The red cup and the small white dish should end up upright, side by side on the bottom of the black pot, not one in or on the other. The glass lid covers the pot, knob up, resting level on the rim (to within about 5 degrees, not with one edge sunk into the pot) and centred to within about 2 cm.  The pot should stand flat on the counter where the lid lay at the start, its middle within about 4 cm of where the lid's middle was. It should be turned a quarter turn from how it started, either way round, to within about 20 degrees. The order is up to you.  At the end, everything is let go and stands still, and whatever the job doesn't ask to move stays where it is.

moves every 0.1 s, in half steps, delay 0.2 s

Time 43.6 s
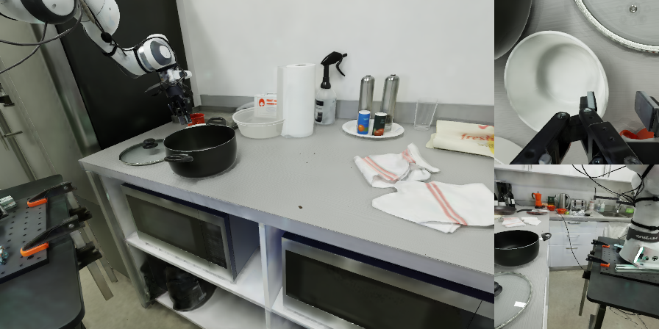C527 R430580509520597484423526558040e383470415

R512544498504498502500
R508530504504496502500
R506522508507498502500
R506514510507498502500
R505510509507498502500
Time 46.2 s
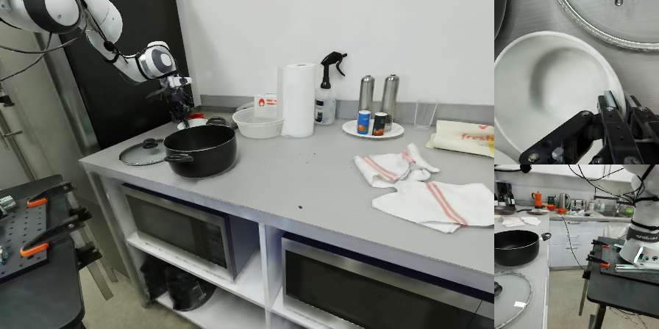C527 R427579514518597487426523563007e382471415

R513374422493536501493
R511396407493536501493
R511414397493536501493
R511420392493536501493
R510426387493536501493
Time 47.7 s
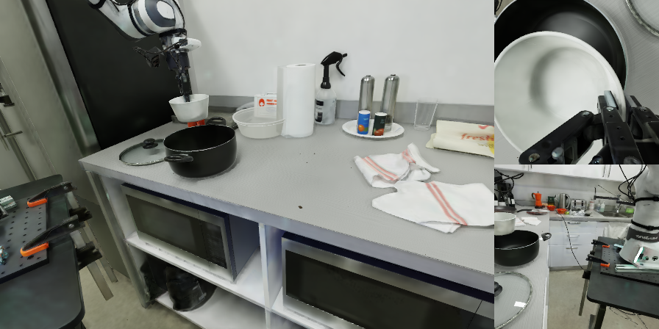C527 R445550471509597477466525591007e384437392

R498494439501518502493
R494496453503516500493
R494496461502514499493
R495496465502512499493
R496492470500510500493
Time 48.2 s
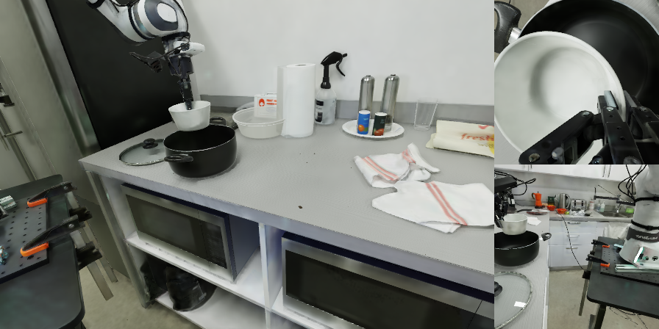C527 R448554460507597477473524593007e384434388

R495486478500510500493
R494484484500508500493
R495486488502508499493
R494490490502508499493
R495494488500508500493
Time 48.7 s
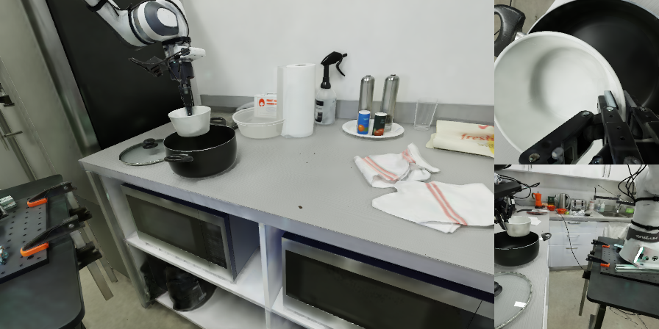C527 R448557457506597476474524593007e384434387

R495492488500508500493
R497488490500508500493
R498484494500508500493
R496482495500508500493
R497482497500508500493
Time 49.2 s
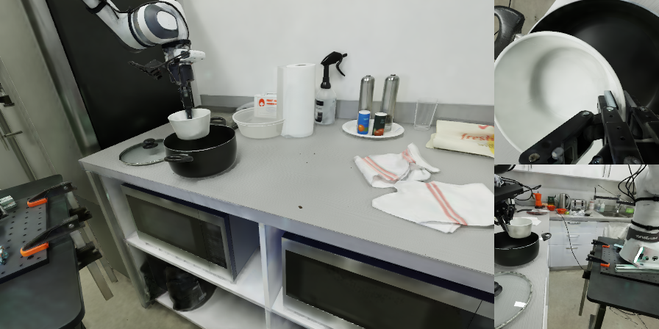C527 R448558456506597477474524594007e384434387

R497482497500506500493
R495484497
R495488497
R493492495
R492498494
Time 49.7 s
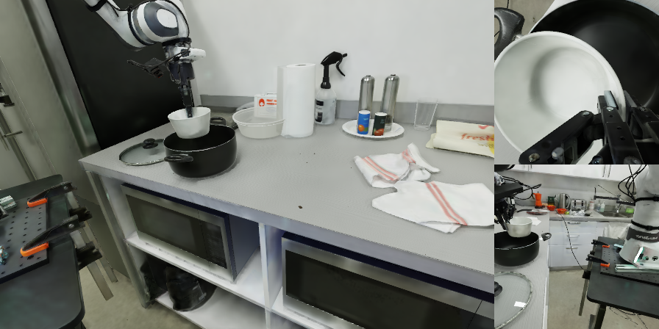C527 R449556456506597478477523595007e384433386

R493500495
R497502497
hold
hold
hold
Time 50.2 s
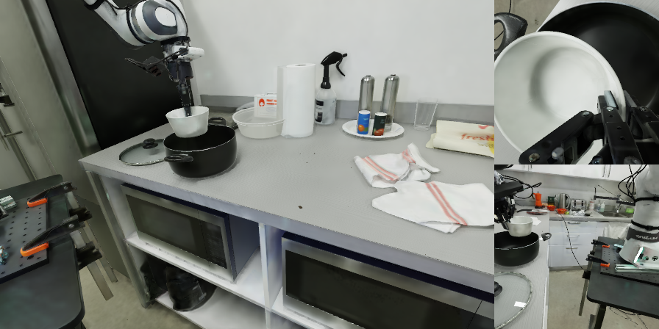C527 R448556455505597476477524594007e384433386

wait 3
R507530496
R514558491
R514558491
R514580501
R514592507
R512590511
R510598509
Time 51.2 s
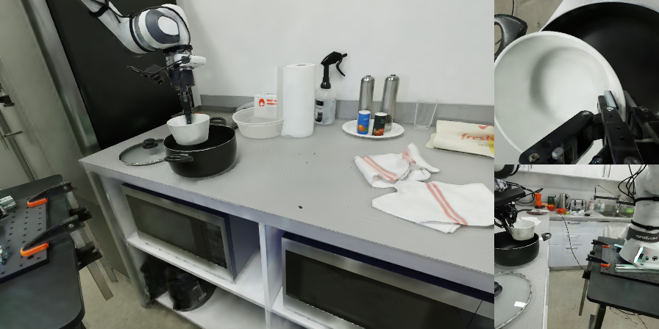C527 R448564453504597475477525594007e386436389

R511602507
R512586505503498495493
R511578501503498495493
R510570497502498493493
R510558497502498493493
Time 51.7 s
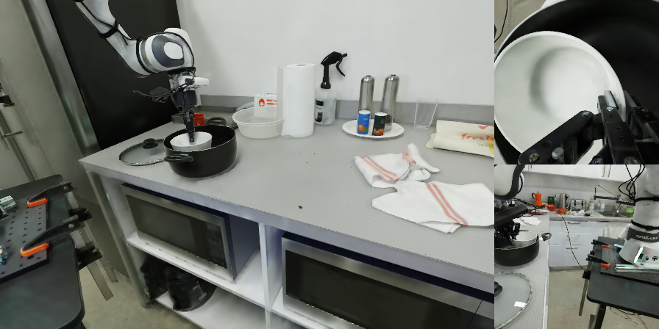C527 R447580452503597475477525594007e389442393

R510550499502498493493
R510538502503498495493
R509530505503498495493
R511526507503498495493
R509522508502498496493
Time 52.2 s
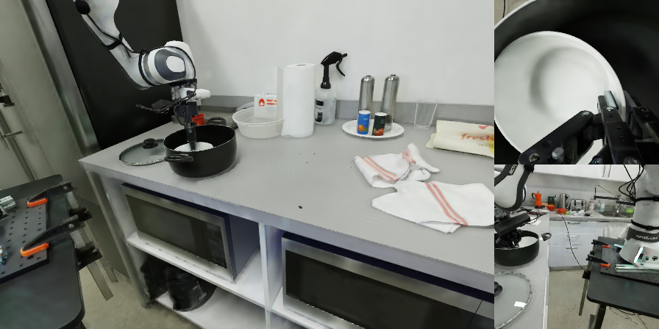C527 R447586451503597476478525594007e391445395

R508520506502496496519
R508518506502496496519
R511518507502498496518
R511518507502498496510
R511518507
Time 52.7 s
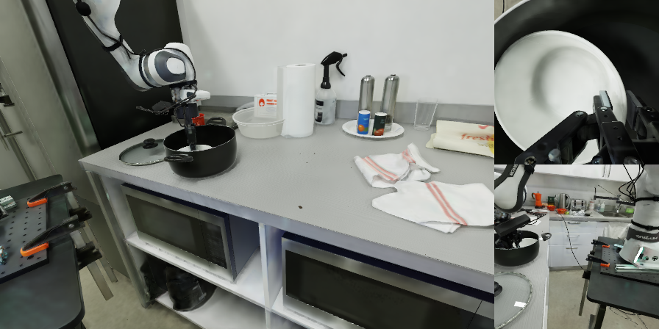C527 R447587451503597476478524594024e391446395

R508518506
R505516506
R504512505
R504504505
R505500503
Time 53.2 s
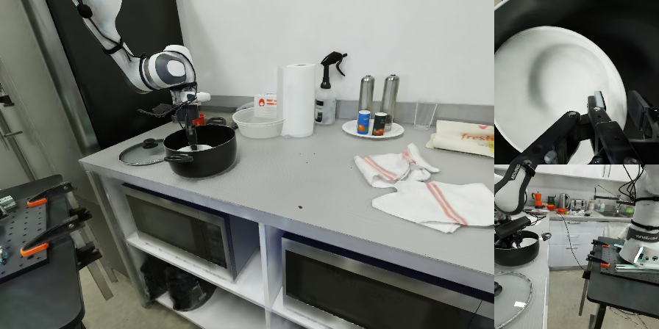C527 R448589451505597476477524594026e392447396

R504496502
hold
R496460508
R493424516
R488384520500494500500
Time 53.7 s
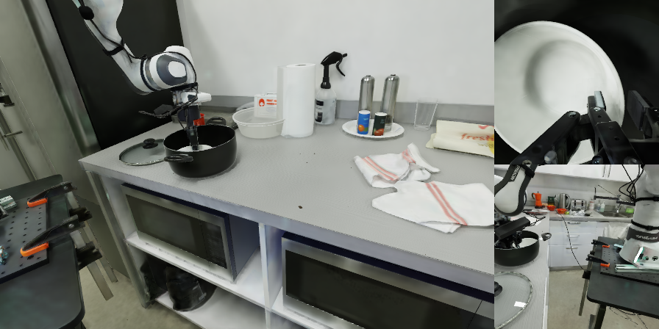C527 R449589452506597477478524594026e391446395

R481354521502488499500
R469364534502480499514
R458386543503474500514
R450422552504468499512
R448448559504464499500
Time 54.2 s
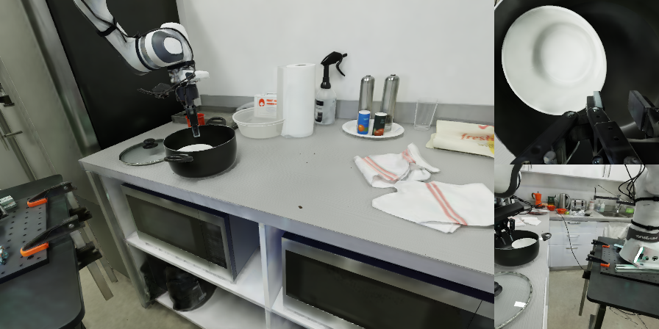C527 R450569461511598481473521594037e387440393

R450466565504462499500
R454472572507460496500
R461478582510458497500
R464480585513456497500
R466486588513454497500
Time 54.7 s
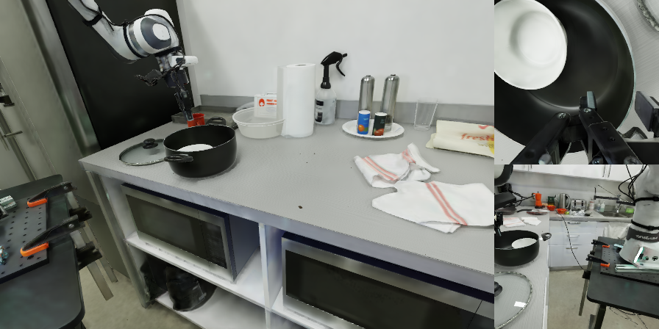C527 R442562475518598489455518587040e382437393

R466492591513454497500
R469500594512454498500
R468504597513452500500
R468508599513452500500
R471510600516452500500
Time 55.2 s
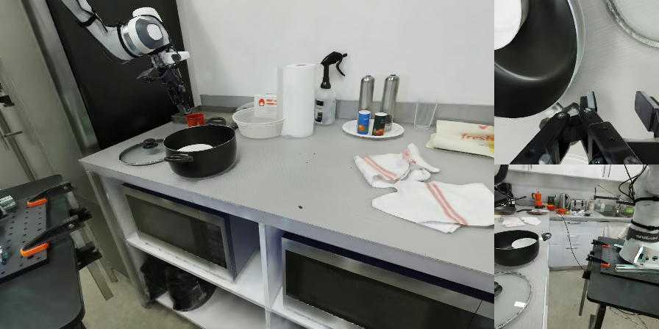C527 R436560491521598503434513574040e381439395

R471512600514454501500
R471514600514454501500
R472516601514456501500
R475518601515458503500
R476520603515458503500
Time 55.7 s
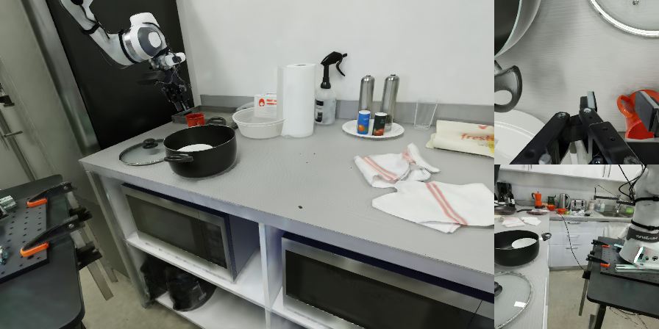C527 R429562509520597517417507555040e383445400

R478522602514460504500
R480526600514464504500
R481528596512468505500
R487524578509474505500
R489524569508480504500
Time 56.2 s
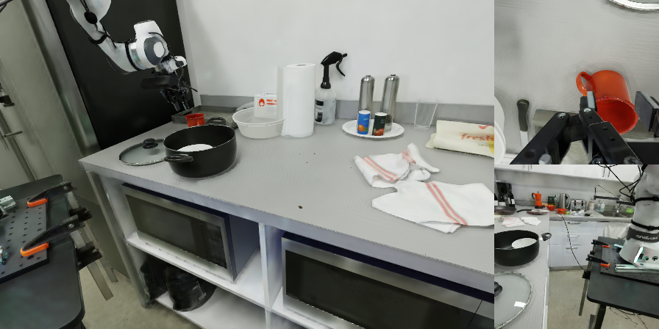C527 R424566525514595527407503536040e386455406

R492520556507484505500
R493518550505486503500
R492514543504488505500
R492512538503490503500
R492506528503492503500
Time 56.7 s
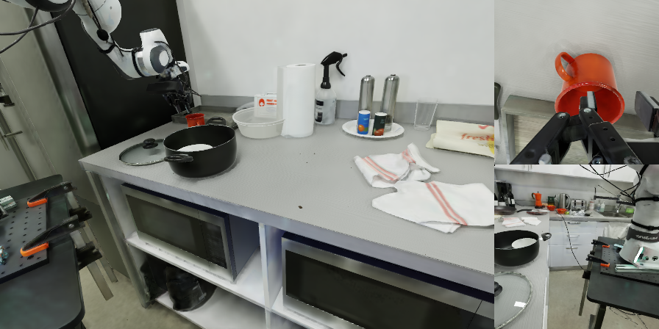C527 R423571534511594532404501529040e387464410

R492506522500492503500
R490508519500494503500
R490510519500494503500
R488512517498494504500
R492510515498494504500
